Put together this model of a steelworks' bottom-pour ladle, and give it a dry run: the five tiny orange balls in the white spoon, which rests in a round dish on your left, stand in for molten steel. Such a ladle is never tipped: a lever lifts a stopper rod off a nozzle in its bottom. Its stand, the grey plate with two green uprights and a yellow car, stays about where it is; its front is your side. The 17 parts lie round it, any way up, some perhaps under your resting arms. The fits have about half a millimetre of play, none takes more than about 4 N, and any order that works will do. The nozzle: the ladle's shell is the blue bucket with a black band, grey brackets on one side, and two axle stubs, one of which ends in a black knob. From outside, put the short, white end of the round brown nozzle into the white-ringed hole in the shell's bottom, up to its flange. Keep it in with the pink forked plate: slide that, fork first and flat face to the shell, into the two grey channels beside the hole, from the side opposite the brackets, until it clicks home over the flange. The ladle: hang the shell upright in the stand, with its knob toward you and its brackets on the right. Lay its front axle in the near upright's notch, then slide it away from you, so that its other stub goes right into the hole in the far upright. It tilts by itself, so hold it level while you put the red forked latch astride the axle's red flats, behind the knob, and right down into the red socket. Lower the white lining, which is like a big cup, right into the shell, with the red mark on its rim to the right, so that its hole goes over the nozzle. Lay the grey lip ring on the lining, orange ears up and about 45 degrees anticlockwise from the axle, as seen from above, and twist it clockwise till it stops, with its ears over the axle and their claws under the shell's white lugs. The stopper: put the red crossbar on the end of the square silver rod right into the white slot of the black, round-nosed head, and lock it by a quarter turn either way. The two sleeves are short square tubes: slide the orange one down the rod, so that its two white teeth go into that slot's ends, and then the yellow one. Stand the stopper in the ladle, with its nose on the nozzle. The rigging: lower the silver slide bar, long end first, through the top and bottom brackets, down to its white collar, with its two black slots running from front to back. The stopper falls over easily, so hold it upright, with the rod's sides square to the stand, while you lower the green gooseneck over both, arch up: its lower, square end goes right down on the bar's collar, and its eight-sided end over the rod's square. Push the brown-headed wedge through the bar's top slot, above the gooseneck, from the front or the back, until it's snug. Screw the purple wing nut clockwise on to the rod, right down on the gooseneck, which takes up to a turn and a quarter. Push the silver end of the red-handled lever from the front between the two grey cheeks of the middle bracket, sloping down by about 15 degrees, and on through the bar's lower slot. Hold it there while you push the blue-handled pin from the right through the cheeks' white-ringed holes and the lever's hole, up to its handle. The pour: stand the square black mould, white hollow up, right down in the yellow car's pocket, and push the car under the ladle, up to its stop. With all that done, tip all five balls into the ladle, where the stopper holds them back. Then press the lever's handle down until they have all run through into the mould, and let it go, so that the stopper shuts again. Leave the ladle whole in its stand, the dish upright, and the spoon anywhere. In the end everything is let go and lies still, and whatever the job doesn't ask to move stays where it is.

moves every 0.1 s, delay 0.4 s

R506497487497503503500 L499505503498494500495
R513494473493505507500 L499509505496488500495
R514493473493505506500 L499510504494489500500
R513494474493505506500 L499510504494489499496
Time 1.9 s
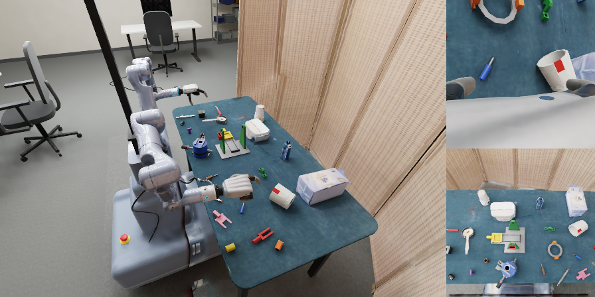C539 R525671394532580550585452521103e455604352 L454672592548587490586455523102e377605582

R514495472493506508500 L498511506495487500500
R513493474493505506500 L498509503495489500500
R513494475493505507500 L499509504494488499496
R514495472493506508500 L498511505494486499495
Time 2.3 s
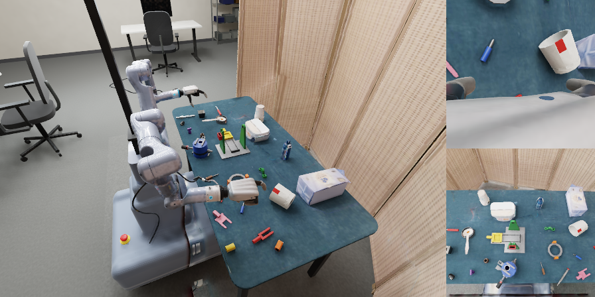C539 R530669384529587541590461520103e456595353 L454675594549587493582456536098e376608581

R513493475494505506500 L499509504495489500500
R512494474494505507500 L499508505495489500496
R515494470492505508500 L499510506494487499500
R514493473493505506500 L499509504495488499500
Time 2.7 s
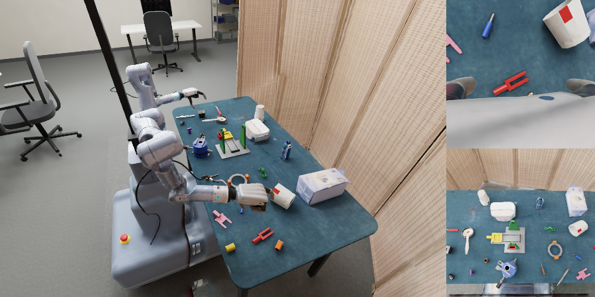C539 R535667373522593529595472516103e458584356 L453679597551586496574459553091e375613579

R512494475493505506500 L498509504495488499496
R513495471492506508500 L498510505494487499500
R512494473493505506500 L499509504495489500500
R512495473494505507500 L499509505495489499496
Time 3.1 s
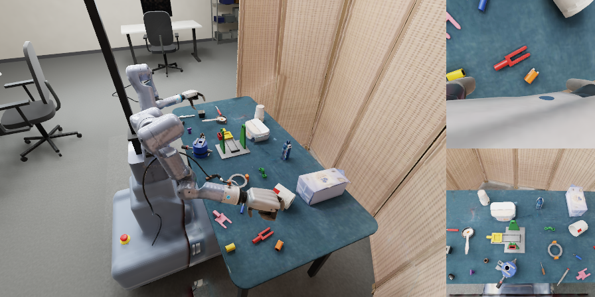C539 R541664362515597518598483511103e460575360 L453683599551586499564463567085e375618578

R513495470493506508500 L500509505495487499500
R512493474493505506500 L500509504496488500500
R505498488497503503500 L500509505494487499500
R500501496 L499512507493484499500
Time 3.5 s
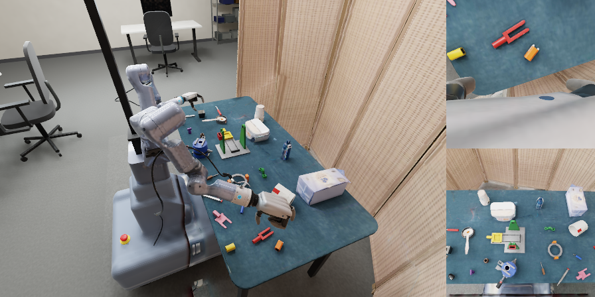C539 R547662352507599508600493506103e462570364 L452687601551586502552467579079e376624575

L499514507493482499500
L499514507493482499500
L499508504496490499500
L500507504496491500500
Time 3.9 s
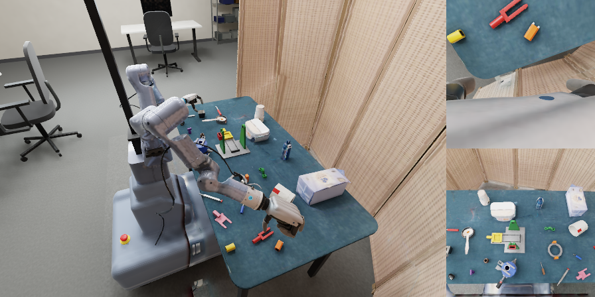C539 R551660344501600500600499500103e464568366 L451691603551586505536473590076e379630573

L499509505496489500500
L500509504496489499500
L499505502498494500500
L500504502498495500500
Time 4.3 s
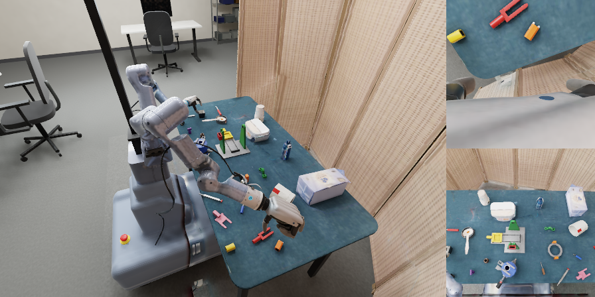C539 R551660344501600500600499500103e464568366 L451696606550586509517480597076e384636569

L499505503497493500500
L499506503497492500500
L499506504497492500500
L500505503497494500500
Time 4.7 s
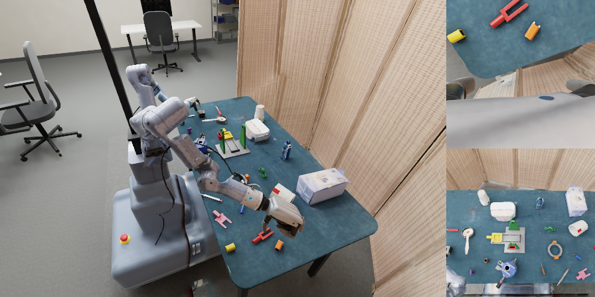C539 R551660344501600500600499500103e464568366 L450699607550586511505485599076e388639567

L500503501499497500500
hold
hold
hold
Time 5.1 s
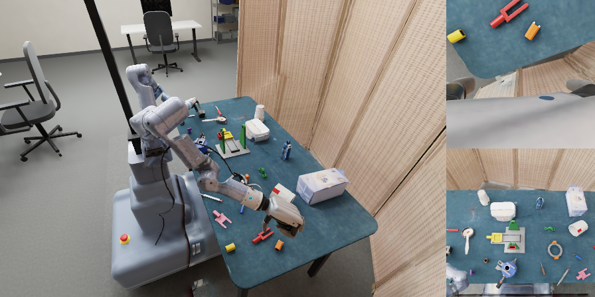C539 R551660344501600500600499500103e464568366 L450701609549587512495489599076e391641565

hold
L504504500
L506508499
L507509498
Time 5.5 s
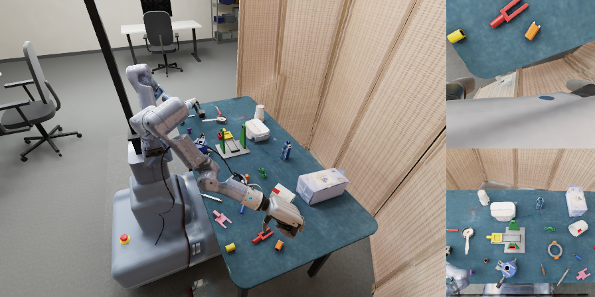C539 R551660344501600500600499500103e464568366 L450702609548587513493490599076e392642565

L505508499499501500500
L504505500
L503505500
L504507500
L504508500
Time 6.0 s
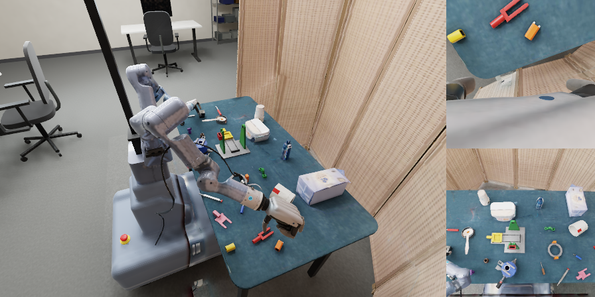C539 R551660344501600500600499500103e464568366 L452704609548587513493489599076e394643564

L504506500
L502503499
hold
L500501500500500499478
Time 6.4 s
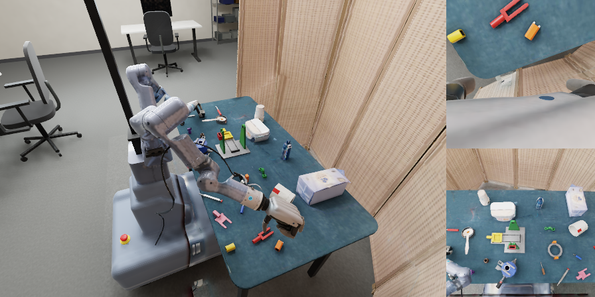C539 R551660344501600500600499500103e464568366 L453706609548587512494490599076e395643563

L500501500500500499478
L500501500500500500494
hold
hold
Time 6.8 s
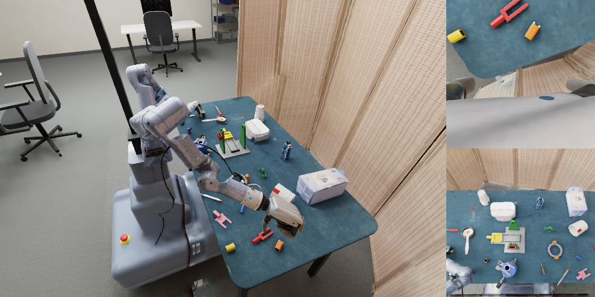C539 R551660344501600500600499500103e464568366 L454707609549587512494490599068e396644562

hold
hold
L500500500500500500495
L500500500500500500495
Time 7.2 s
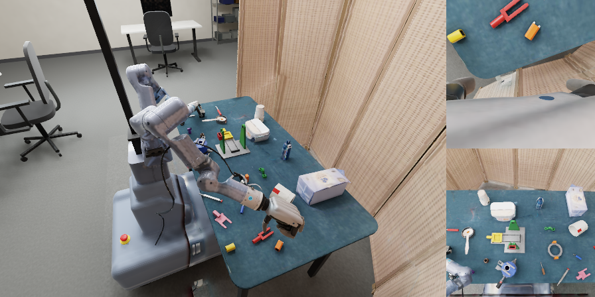C539 R551660344501600500600499500103e464568366 L454708609549586512493490599051e396644562

hold
hold
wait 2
L500500500500500500460
L500500500500500500460
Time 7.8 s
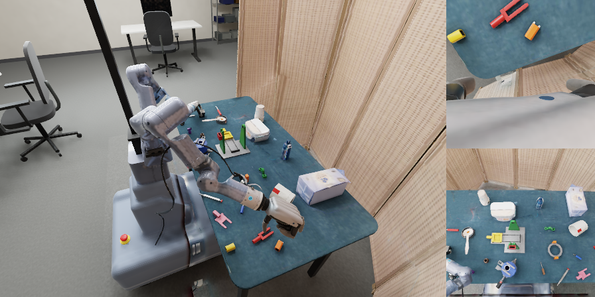C539 R551660344501600500600499500103e464568366 L454708609549586512493490599048e396644562

L500500500500500500460
L500500500500500500460
L500500500500500500460
hold
hold
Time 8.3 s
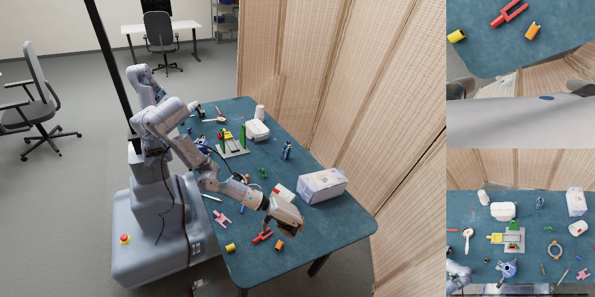C539 R551660344501600500600499500103e464568366 L454708609549586512493490599046e396644563

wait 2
L500486499
L501472499500501500490
L510469490501509499490
L518473479501516500490
L521479474500518500490
L520481476500517499490
L513488484500512500490
L514489483500512500490
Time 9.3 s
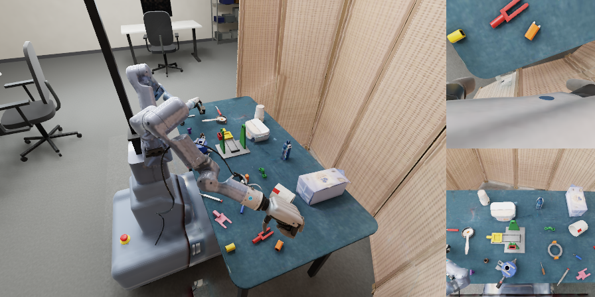C539 R551660344501600500600499500103e464568366 L457698605550587508502490599046e394640566

L518488477500515500490
L515491481500512500490
L516492480501513499490
L519492475501516500490
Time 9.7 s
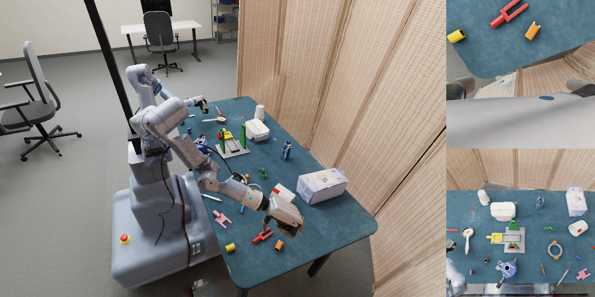C539 R551660344501600500600499500103e464568366 L464692597550586497523490597046e392635571

L515494480500513500490
L515496480500512500490
L518497475500515500490
L516497478500513499490
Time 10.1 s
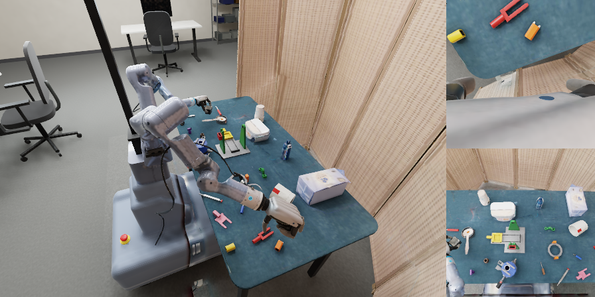C539 R551660344501600500600499500103e464568366 L471689588549586488541489590046e392632573

L515499479500513499490
L518500473501515500490
L515500478501512500490
L514501479500512500490
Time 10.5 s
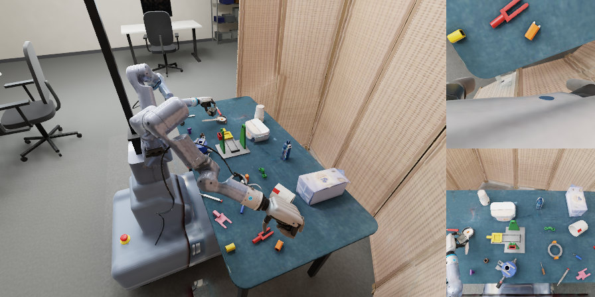C539 R551660344501600500600499500103e464568366 L478687579546586479558489581046e393628576

L517502475500515500490
L515501478501513500490
L515502479501513500490
L518504475500515500490
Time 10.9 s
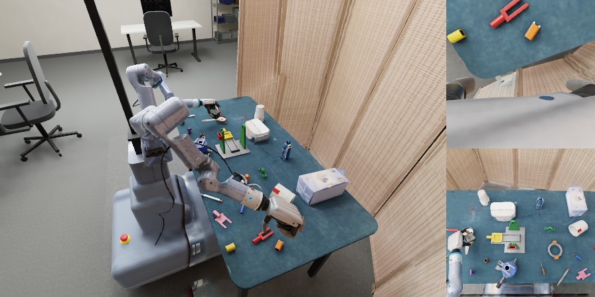C539 R551660344501600500600499500103e464568366 L484687570542586471571489569046e396626577

L515503478501513500490
L514505478501512500490
L517507475500514499490
L515506477500513499490
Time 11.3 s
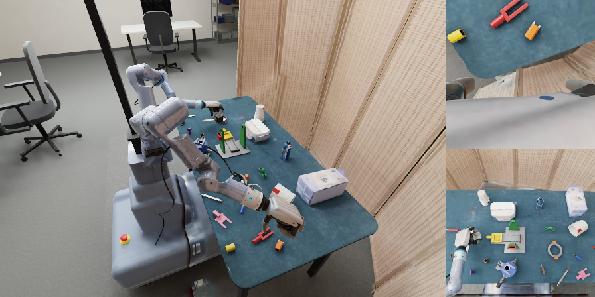C539 R551660344501600500600499500103e464568366 L491689561535586463583489554046e399623578

L512508480501512500490
L512508481501511500490
L511508482501510500490
L509506486501508500490
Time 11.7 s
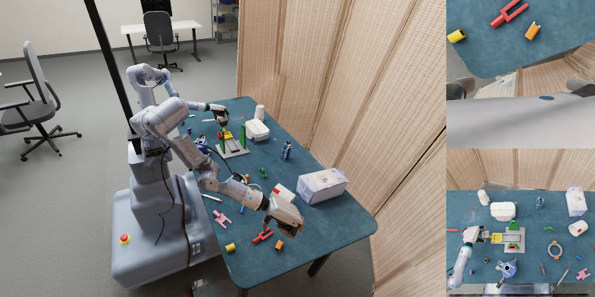C539 R551660344501600500600499500103e464568366 L497691551529586457592488537046e404622578

L506505490501505500490
L504506494500503500490
L502508496
L501508498
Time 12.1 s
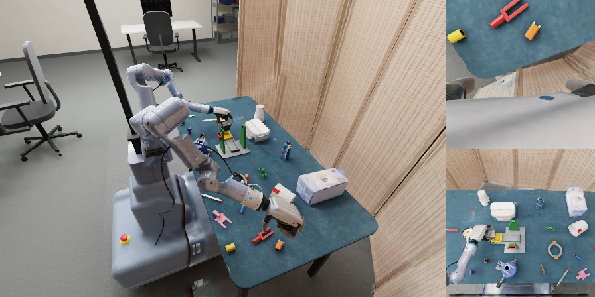C539 R551660344501600500600499500103e464568366 L503694544522586454597488523046e409622576

L501507497500502500490
L502506497
L502507498
L501505497
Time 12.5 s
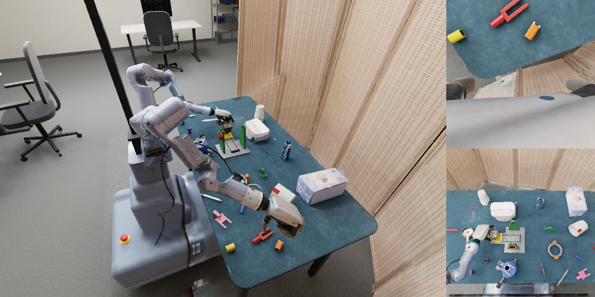C539 R551660344501600500600499500103e464568366 L504696542521586453597488520046e410624575

L500502498
hold
hold
hold
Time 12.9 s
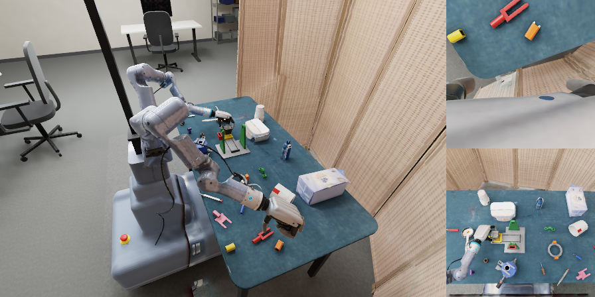C539 R551660344501600500600499500103e464568366 L504699541520586453597488519046e411625574

L499500497502500500490
L498500495503500500490
L498499494
L499499497
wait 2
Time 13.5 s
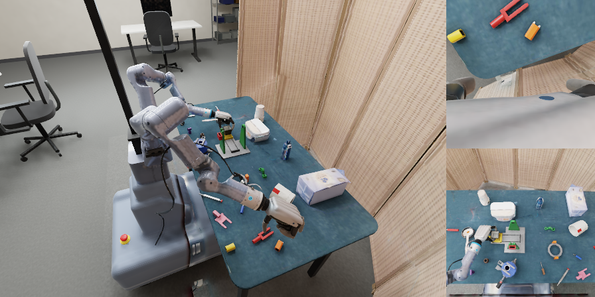C539 R551660344501600500600499500103e464568366 L504700541520587455598487518046e411626574

hold
L500503500
L500506500501499500490
L500506500
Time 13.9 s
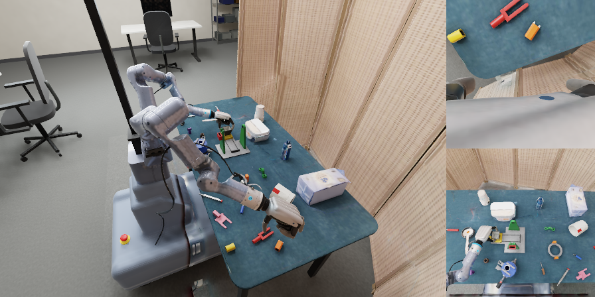C539 R551660344501600500600499500103e464568366 L503699539520587455598487518046e411626573

L500504500
L500502502
L500501501
L500502501
L500503501
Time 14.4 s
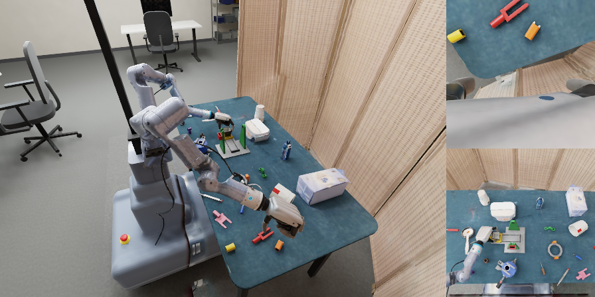C539 R551660344501600500600499500103e464568366 L503701539520587456597488519046e411628572

L500504501
L499505502
L500500500
L500500500500500500490
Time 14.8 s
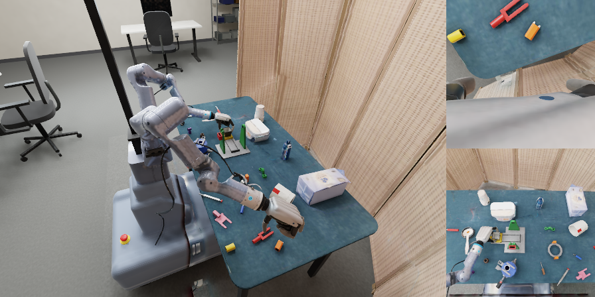C539 R551660344501600500600499500103e464568366 L504702539520587456597487519046e412628572

hold
hold
hold
L499501501500500500522
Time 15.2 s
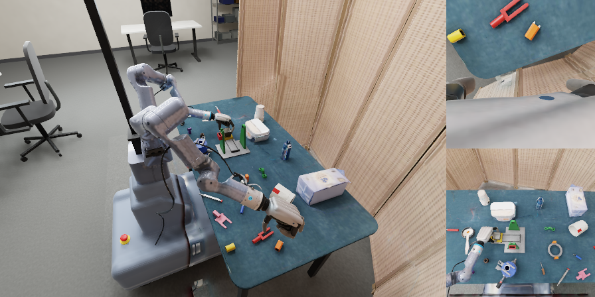C539 R551660344501600500600499500103e464568366 L504702538520587456597487519046e412629572

L500501501500500500522
L500500500500500500516
L500500500500500500506
hold
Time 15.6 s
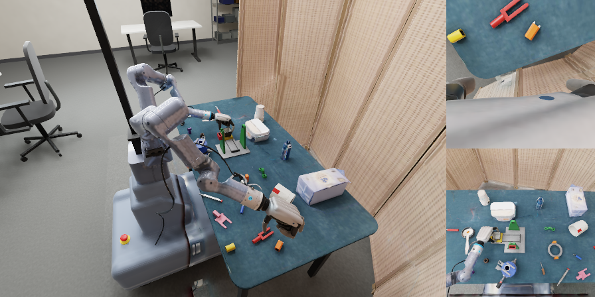C539 R551660344501600500600499500103e464568366 L504702538521587455597487519046e412629572

hold
hold
hold
hold
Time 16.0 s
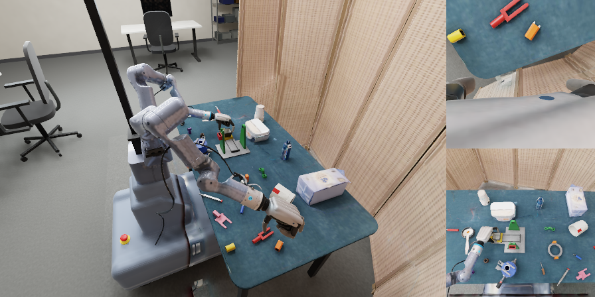C539 R551660344501600500600499500103e464568366 L504702539521587456597487519054e412629572

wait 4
L499503501500500500496
L499506502
L498507502
L499504501500500500491
L499502500500500500491
hold
hold
hold
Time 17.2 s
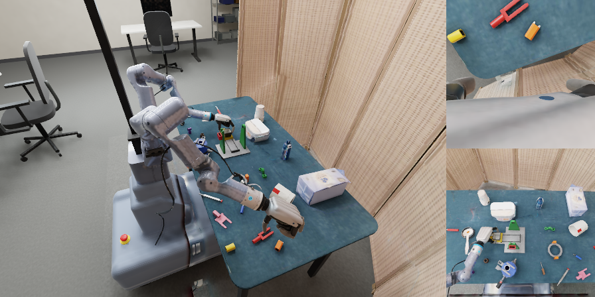C539 R551660344501600500600499500103e464568366 L504704539521587455597486519053e411630571

hold
L500501500500500500460
L500500500500500500460
L500500500500500500460
L500500501500500500460
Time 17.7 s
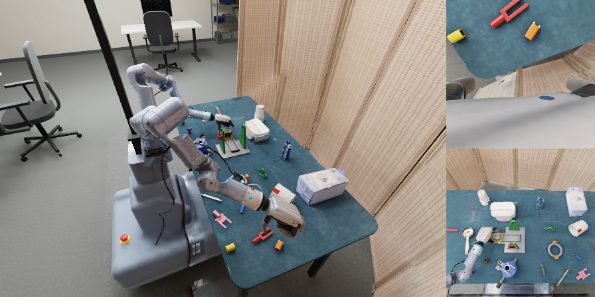C539 R551660344501600500600499500103e464568366 L503704539521587455597486519049e411630571

L500500501500500500460
hold
hold
hold
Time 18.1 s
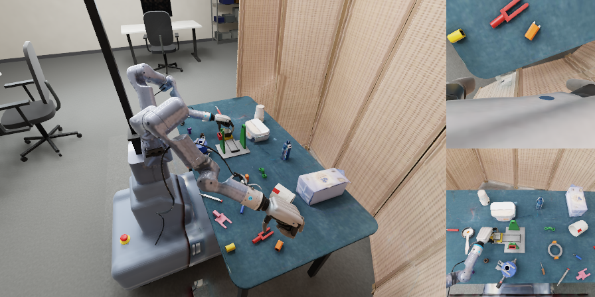C539 R551660344501600500600499500103e464568366 L503704539521587455597486519046e412631570

hold
L504500489
L507501479
L509500470
L509500470
L509500471
L509500471
L509500471
L509500472
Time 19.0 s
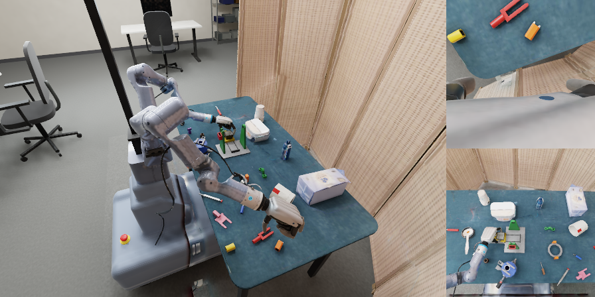C539 R551660344501600500600499500103e464568366 L507704530521587456597486519046e415633567

L506500482
L505500486
L505500486
L505500485
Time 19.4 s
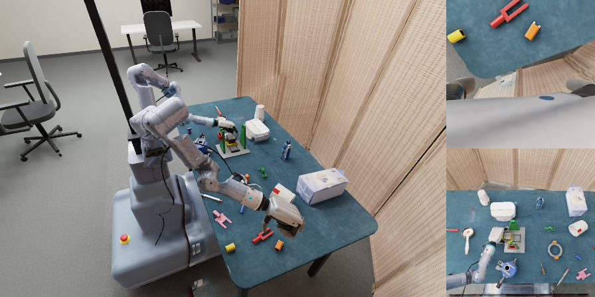C539 R551660344501600500600499500103e464568366 L510704521521587456597486519046e419636562

L504500488
L502500493
L502500494e509497496
L503500493e510497494
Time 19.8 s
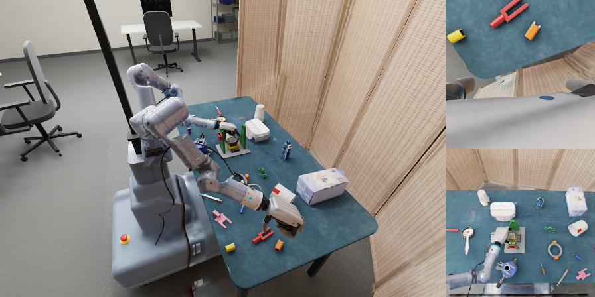C539 R551660344501600500600499500103e464568366 L512704515521587456597486518046e422638558

L502500495
L501500496
L502500495
L502500494
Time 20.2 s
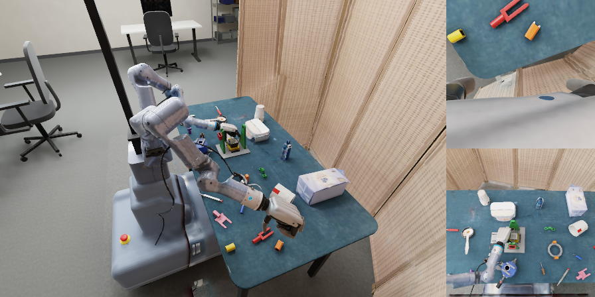C539 R551660344501600500600499500103e464568366 L513704512521587455597486519046e425638556

L502500494
L501500495e507497497
L501500496e506497498
L500500497
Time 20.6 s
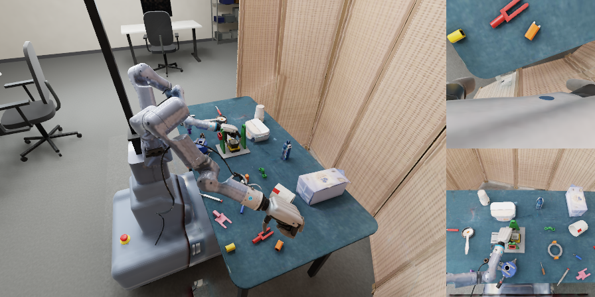C539 R551660344501600500600499500103e464568366 L514704510521587455597486519046e426638554

L500500497
L500500497
L500500496
L500500496
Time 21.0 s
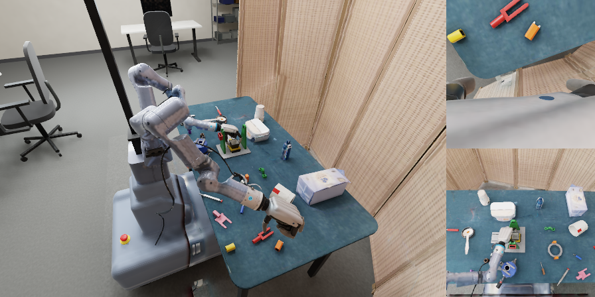C539 R551660344501600500600499500103e464569366 L515704510521587456597486519046e428638553

L500500497
R490507509498496499485 L500500497500501501514
R481515517495492498485 L500500497500501501509
R475520521495491499500 L499500496500501500505
R485511513497495499500 L499500496
R486510512497495498487 L499500497
R481514516495493497487 L500500497
R474520521495491499495 L500500497e506496498
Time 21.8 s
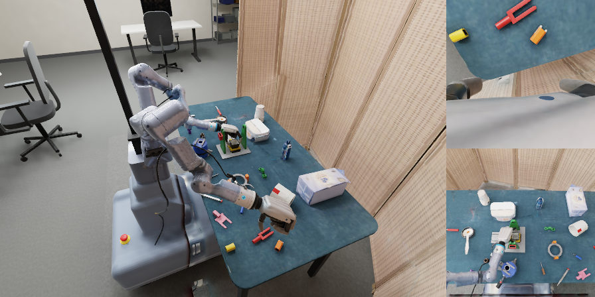C539 R545664348502600495600498508089e463570365 L515704510521587456597486519046e428638553

R485511513498495499500 L499500497e507495498
R485510513497495498487 L499500497500500500526
R480514516495492497487 L499500497499500500526
R474520522496491498500 L500500498499500500513
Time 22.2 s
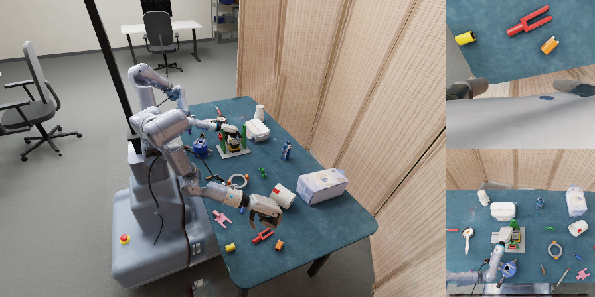C539 R537671355506599489598497519076e463575362 L515704510521587456597486519046e428637553

R485511512497495499500
R485511514498495499487 L499497504
R481513517495492497486 L498494509
R474520522495491498495 L497493513
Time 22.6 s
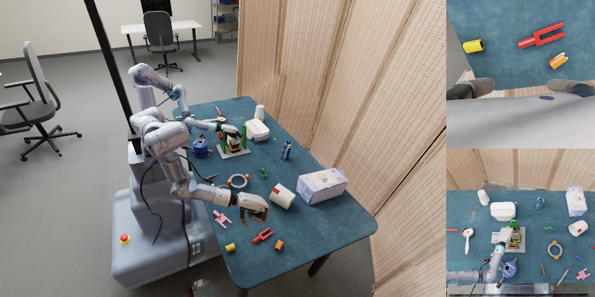C539 R530676361510598484596495528062e463581359 L515704509521587456597486519065e429636553

R485511513498495499500 L498496509e503491507
R485511513498495499489 L496495513501502500500e501488512
R481514517495492497488 L493491519502504500500
R474520522496491498500 L492489525502503500500
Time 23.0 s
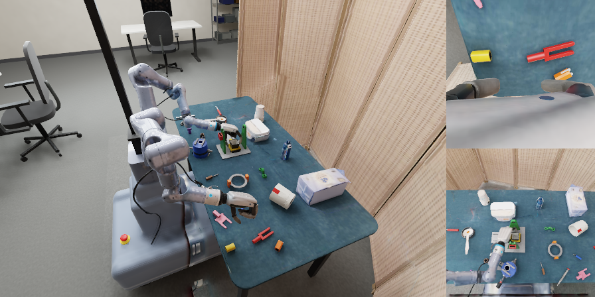C539 R522681367514597479593495538048e462590356 L514703511521587455597486519066e429635555

R485510513498495499500 L494494515
R485510512497495499500 L491497512502506500496
R481514516495493497500 L487497514503510499500
R474520522495491498500 L485497521505511499500
